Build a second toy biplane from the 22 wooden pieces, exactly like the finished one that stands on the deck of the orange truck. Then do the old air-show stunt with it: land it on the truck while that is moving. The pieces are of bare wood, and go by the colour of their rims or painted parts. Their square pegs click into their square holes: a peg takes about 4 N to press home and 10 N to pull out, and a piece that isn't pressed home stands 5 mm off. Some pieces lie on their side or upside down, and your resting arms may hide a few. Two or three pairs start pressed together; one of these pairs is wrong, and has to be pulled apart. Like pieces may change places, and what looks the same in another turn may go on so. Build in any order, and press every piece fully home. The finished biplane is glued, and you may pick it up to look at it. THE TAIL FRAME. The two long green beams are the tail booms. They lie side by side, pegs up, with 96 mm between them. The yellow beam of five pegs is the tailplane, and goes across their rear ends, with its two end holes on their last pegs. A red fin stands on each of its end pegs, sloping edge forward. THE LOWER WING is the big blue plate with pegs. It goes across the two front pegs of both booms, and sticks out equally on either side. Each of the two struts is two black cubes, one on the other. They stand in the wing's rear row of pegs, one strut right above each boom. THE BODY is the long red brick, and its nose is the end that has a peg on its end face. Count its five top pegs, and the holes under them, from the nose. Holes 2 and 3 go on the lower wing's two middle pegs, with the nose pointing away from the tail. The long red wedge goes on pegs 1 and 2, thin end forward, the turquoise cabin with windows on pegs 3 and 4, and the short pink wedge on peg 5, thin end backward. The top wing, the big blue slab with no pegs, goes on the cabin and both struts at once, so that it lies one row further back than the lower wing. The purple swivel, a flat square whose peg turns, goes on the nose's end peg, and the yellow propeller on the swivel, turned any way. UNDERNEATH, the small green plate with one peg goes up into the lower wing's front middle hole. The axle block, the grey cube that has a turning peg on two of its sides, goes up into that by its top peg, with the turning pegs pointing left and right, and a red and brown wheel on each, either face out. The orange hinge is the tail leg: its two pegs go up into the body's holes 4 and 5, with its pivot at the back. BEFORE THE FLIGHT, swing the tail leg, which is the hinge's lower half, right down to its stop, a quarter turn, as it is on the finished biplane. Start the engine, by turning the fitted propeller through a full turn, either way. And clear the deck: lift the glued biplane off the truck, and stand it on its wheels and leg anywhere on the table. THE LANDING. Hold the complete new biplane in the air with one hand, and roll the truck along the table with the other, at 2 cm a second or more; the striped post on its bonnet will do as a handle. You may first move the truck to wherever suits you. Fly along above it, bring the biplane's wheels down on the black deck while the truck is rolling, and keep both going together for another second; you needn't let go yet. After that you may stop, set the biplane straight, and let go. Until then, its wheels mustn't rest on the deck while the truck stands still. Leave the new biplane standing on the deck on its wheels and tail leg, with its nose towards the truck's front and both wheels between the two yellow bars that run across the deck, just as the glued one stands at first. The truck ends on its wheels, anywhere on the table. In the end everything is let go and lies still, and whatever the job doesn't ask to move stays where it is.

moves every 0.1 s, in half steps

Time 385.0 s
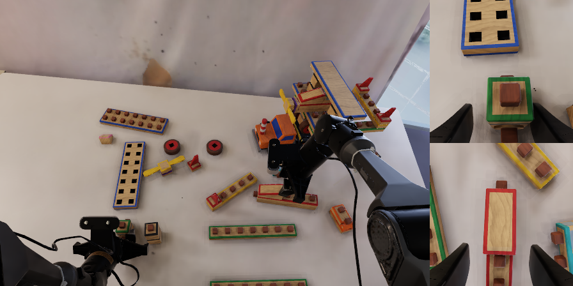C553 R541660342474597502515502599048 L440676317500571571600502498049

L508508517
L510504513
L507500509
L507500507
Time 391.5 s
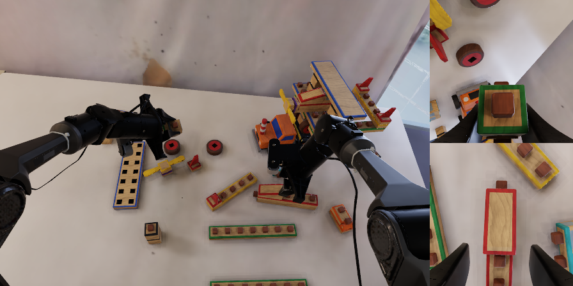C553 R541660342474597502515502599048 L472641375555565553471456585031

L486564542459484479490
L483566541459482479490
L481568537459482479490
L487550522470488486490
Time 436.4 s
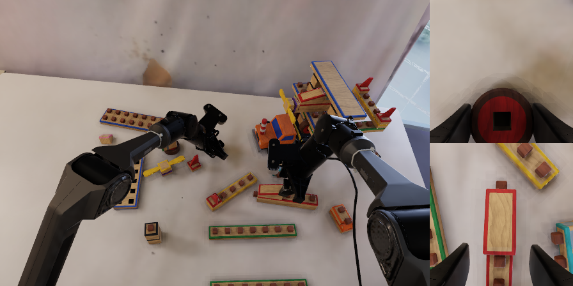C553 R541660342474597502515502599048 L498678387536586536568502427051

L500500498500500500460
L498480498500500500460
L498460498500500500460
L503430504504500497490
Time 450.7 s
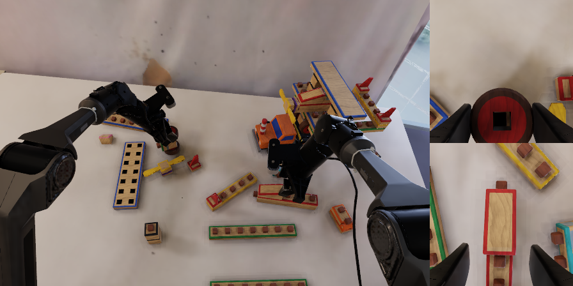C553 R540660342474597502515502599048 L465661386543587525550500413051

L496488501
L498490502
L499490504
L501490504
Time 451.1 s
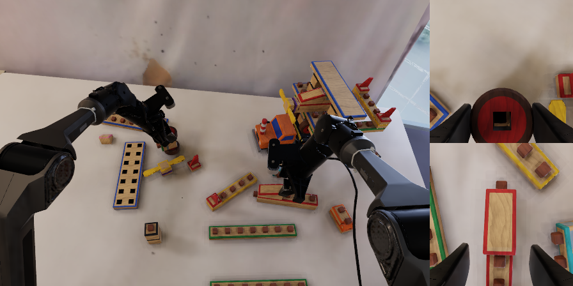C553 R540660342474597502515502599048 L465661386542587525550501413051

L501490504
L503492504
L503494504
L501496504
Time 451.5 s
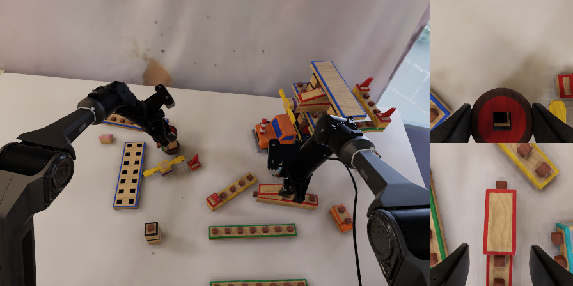C553 R540660342474597502515502599048 L465660386542587526550501413051

L500496502
L500496502
hold
hold
hold
L502500502
hold
hold
L502502502
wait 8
L502502498
L501502496498500498490
L500504498
L500504498
L500504498
hold
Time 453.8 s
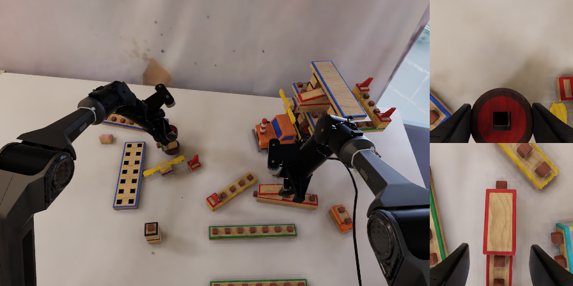C553 R540660342474597502515502599048 L465660386543587526550501413051

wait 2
L498504498
L498504498498498502490
L497506496
L500508498
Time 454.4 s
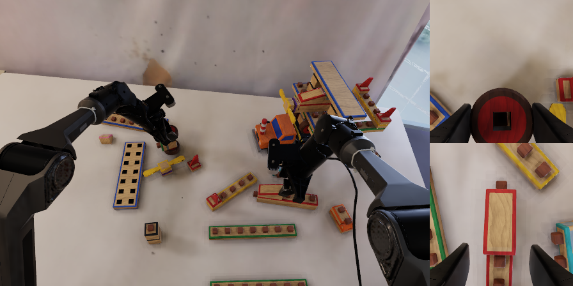C553 R540660342474597502515502599048 L465660386543586526551501414051

L496508499
L496510499
L498512498
L496512499
L496512499
L498510498
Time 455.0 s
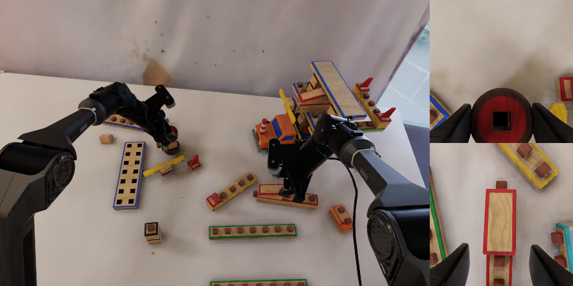C553 R540660342474597502515502599048 L465661386543587526551501414051

L498508498
L498508498
L498508498
L500504498
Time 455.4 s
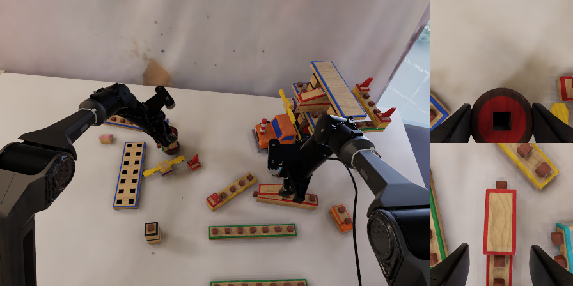C553 R540660342474597502515502599048 L465662386543587526551501414051

hold
hold
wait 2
L498502500500504500490
L498506500500506498490
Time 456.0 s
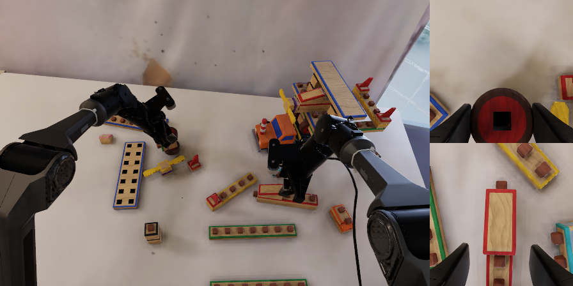C553 R540660342474597502515502599048 L465662386542587526550501414051

L495530495496506501490
L494550489492504501490
L493574479478504505490
L489596467467502509490
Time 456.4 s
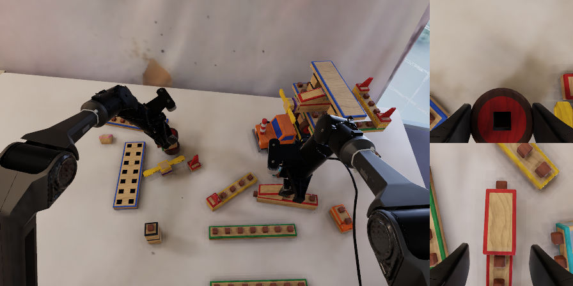C553 R540660342474597502515502599048 L465664386543587525549501413051

L489590465475502511490
L487594463484502512490
L485594462487504508490
L483588466490504501490
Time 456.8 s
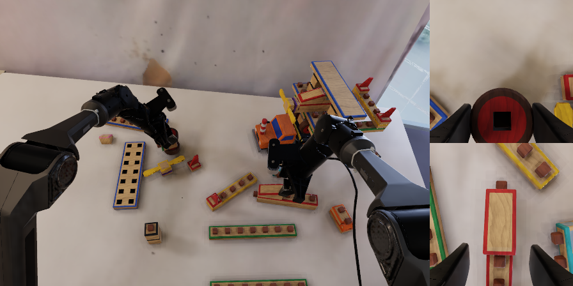C553 R540660342474597502515502599048 L465664386542587526550502413051

L483588466482504498490
L483590466472504500490
L485590466473504506490
L489590465475502511490
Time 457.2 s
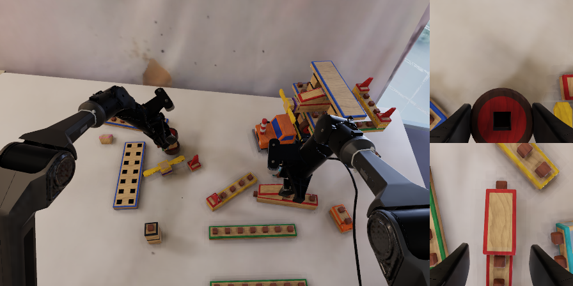C553 R540660342474597502515502599048 L465664386545586525549500413051

L495554478487500508490
L501516492495500505490
L501506496498502502490
L502496498500502502490
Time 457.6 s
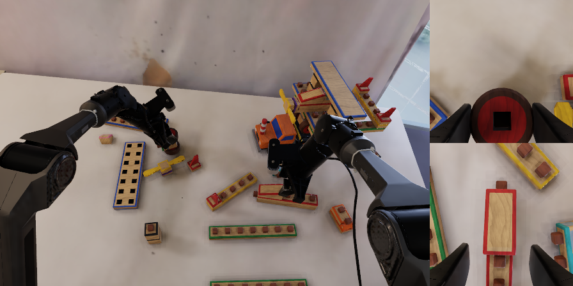C553 R540660342474597502515502599048 L465664386544586526549501413051

hold
hold
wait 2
L500502498500500500519
L500500498500500500519
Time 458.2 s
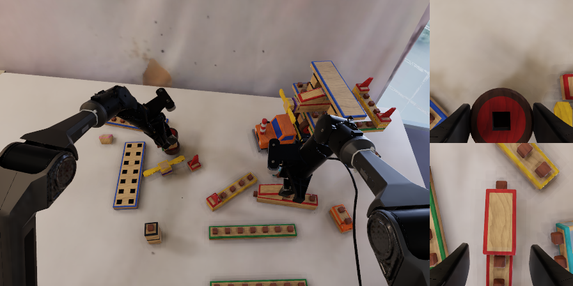C553 R540660342474597502515502599048 L465664386543586526549501413052

L489484493498500500516
L478464489
L460448473496490501500
L442436459494480501500
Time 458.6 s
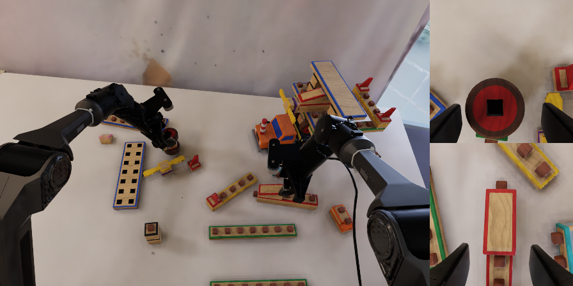C553 R540660342474597502515502599048 L464661384542587524548501412068

L431442451492468503500
L428454447490462503500
L444470459492468501500
L443478467494464501500
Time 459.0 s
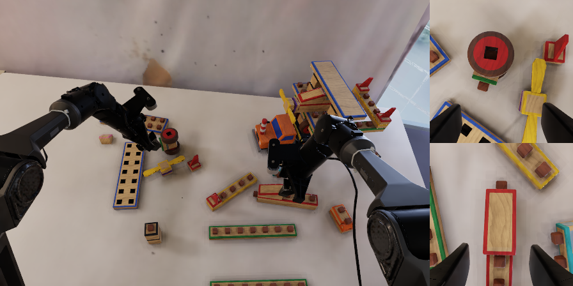C553 R540660342474597502515502599048 L454654375536590525561497421068

L439482470496458503500
L434488491498450502500
L433490515502448502500
L441496553506450499500
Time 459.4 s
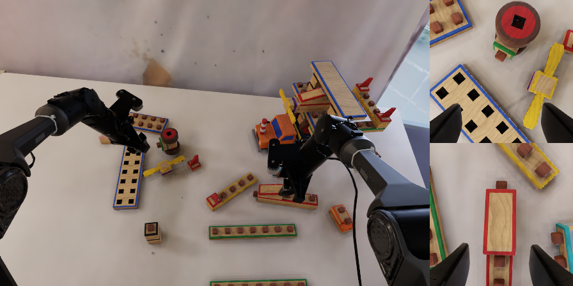C553 R540660342474597502515502599048 L444653372526592529580497439068

L446500574510454499500
L458502576510464499500
L463506582512468496500
L466508587512470496500
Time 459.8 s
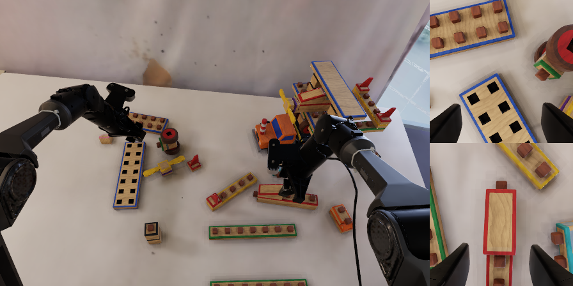C553 R540660342474597502515502599048 L438655382519591536590499456068

L466510591514470496500
L473504566512478496500
L474506560510480497500
L476506558510482497500
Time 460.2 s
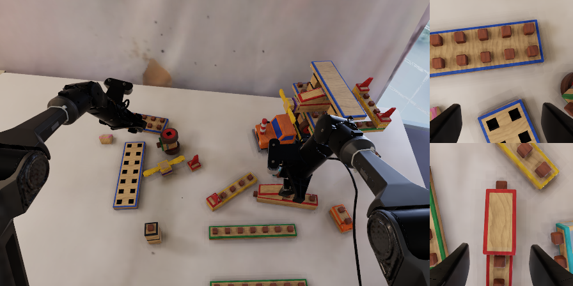C553 R540660342474597502515502599048 L435658392516590541594499466068

L476506558512482496500
L477504552510484497500
L481498541510488499500
L485500534508490499500
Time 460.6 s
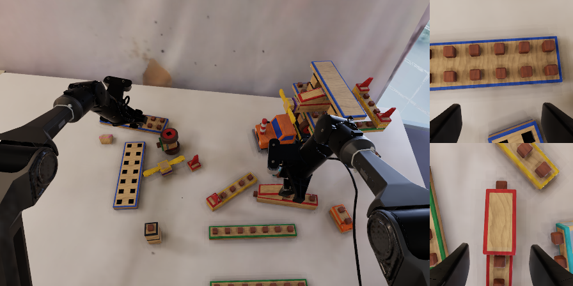C553 R540660342474597502515502599048 L434661398513589544596500472068

L488502528508492499500
L490504528508494497500
L492504527508494497500
L492502527508494497500
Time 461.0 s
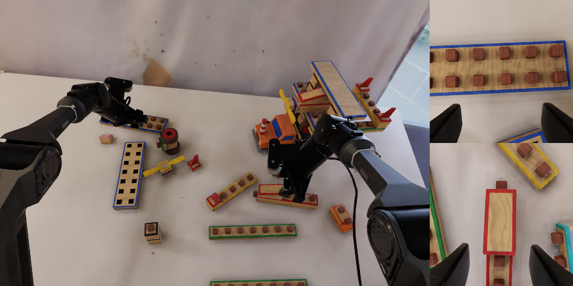C553 R540660342474597502515502599048 L433664400512589545596500473068

L492500527506494497500
L491498525506494497500
L491494519506494499500
L492492513506496499500
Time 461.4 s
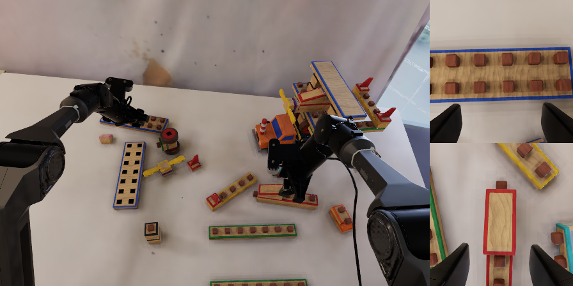C553 R540660342474597502515502599048 L433665402512588546597499475068

L491490511506496499500
L493490511506498499500
L493490511506498497500
L493492509
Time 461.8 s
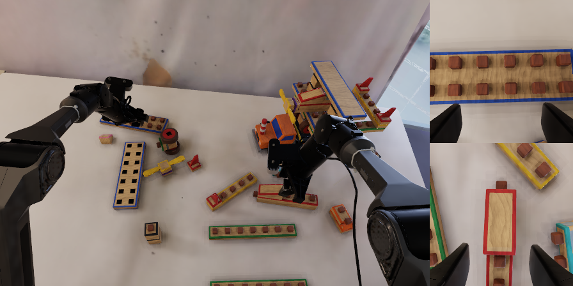C553 R540660342474597502515502599048 L432665403512588547597500475068

L495494507
L499494504
L502496502
hold
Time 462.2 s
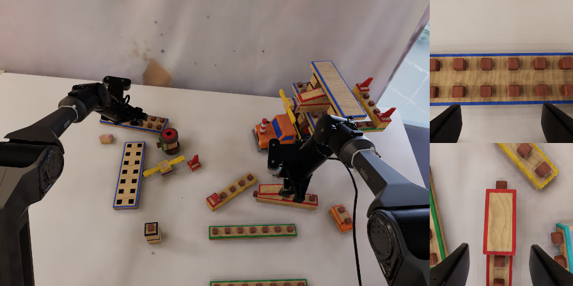C553 R540660342474597502515502599048 L432664404512587548597500476068

hold
hold
hold
hold
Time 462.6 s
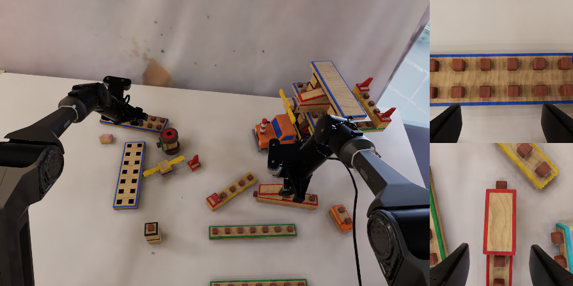C553 R540660342474597502515502599048 L432664404512587548597499476068

L501512510500500502486
L505524520500498502486
L504524516500498500493
L506534513
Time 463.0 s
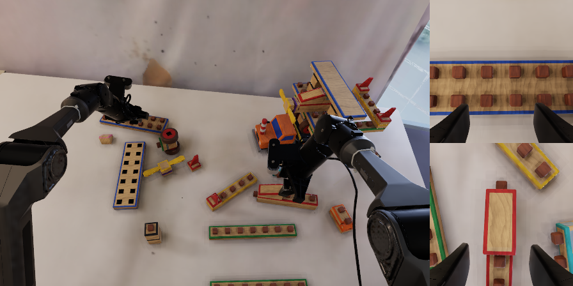C553 R540660342474597502515502599048 L432666406512586549597499477055

L508534511
L508532513
L505528509
L505524509
